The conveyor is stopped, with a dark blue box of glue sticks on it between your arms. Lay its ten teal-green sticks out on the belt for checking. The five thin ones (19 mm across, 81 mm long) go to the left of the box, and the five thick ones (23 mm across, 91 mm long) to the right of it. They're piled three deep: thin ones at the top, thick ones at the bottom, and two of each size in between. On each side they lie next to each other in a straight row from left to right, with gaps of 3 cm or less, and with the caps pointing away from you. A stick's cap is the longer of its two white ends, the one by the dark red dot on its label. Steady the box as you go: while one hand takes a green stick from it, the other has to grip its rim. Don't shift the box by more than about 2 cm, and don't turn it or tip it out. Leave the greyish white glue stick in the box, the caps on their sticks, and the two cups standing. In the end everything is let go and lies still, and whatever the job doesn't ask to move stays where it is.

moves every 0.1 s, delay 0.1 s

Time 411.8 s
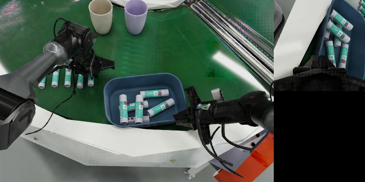C562 R533666317436575518465451580003 L468676358503599511400503498018

L501501505
L501498505501500503500
L501497504
L500497502
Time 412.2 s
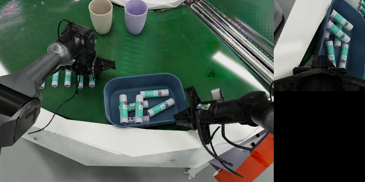C562 R533666317436575518465451580003 L469679359502600509400503495018

L499496501502501502500
L499496501502501502500
L499497501502501502500
L499497500501501503500
L499497500501501503500
L499497500
L499496501
L499496501
L499496501502501502500
L499497501
L499497501502501502500
L499496501
L499497500501501503500
L499497500
L499496500
L499496501
L499496501
L499496501
L499496501
L499496501
L499496501
L499497501
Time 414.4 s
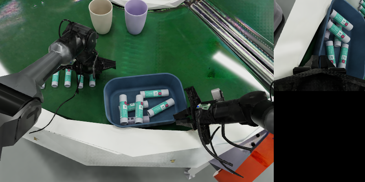C562 R533666317436575518465451580003 L469679359501600509400501495018

L499497501
L500497501
L500497501
L500497501
R500500500500500500528 L500497501501500500514
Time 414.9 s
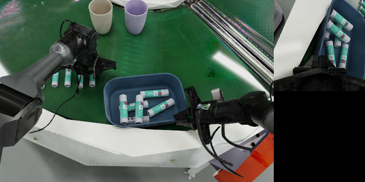C562 R533666317436575518465451580003 L469679359500600510400500496018

R500500500500500500528 L500497501501500500508
R500500500500500500516 L500496501
L500495501
L500495501
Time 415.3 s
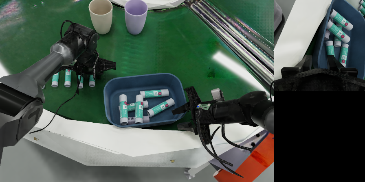C562 R533666317436575518465451580031 L469680359500600509400500496026

L500495501
L500495501
L500495501
L500495501
R502486496 L501479502505500497500
R504472491500499499500 L501463504509501495500
R507464499509486493500 L506446500516508489500
R509464510518472487500 L512435498521515482500
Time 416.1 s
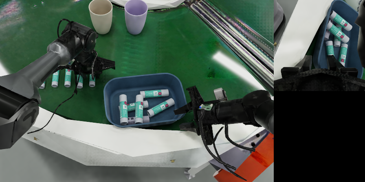C562 R534660315438576517461451578031 L468672357502599514400502497026

R513475519524462482500 L518451492516524480500
R515485522527458480500 L522470488510530480500
R517493524526457479500 L522487487506532481500
R517496526525456478500 L524493487506532481500
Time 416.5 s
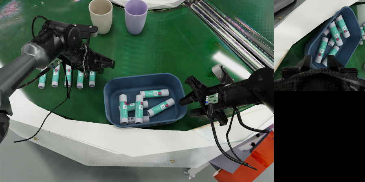C562 R538654321445582514428445543031 L473661352524595521405519525026

R518495529525455478500 L526492492508531479500
R519494530524454477500 L527489495510530477500
R521492532523454477500 L526485499513528476500
R522491533522454476500 L525483501515526475500
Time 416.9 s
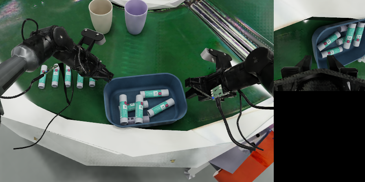C562 R546654331461591511409463480031 L481660347552585512430534563026

R521490533520457477500 L523483504515521475500
R520489532518460478500 L521484505515518476500
R517489527515468482500 L516486506512512480500
R514489522512475486500 L513487506509508483500
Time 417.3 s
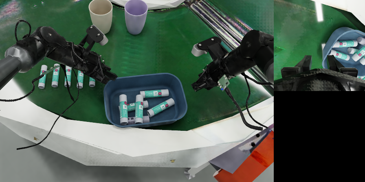C562 R551653339474596512421486440031 L486656348569572512452533581026

R508490515509485491500 L509490505504504487500
R503490511507493495500 L507492503500501490500
R501490508506497498500 L505494502498499492500
R500490508506498498500 L505494501497499493500
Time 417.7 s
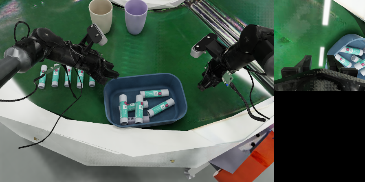C562 R554653342479597513431495428031 L487655349574566512460529587026

R500490508506499498500 L505494501497499493500
R500490508505499499500 L505493502497499493500
R500490508505499499500 L505493502497499493500
R500490508506499499500 L505493502497499493500
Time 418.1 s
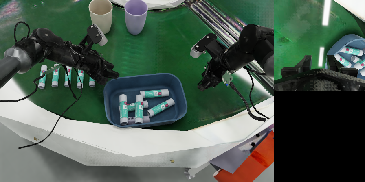C562 R554653342479597512432495427031 L487655349574566512460529587026

R500491507506500499500 L505493502497498493500
R500490508506500499500 L505493502497498493500
R500490507505500499500 L504493502498499494500
R500491506505500499500 L504494502498499495500
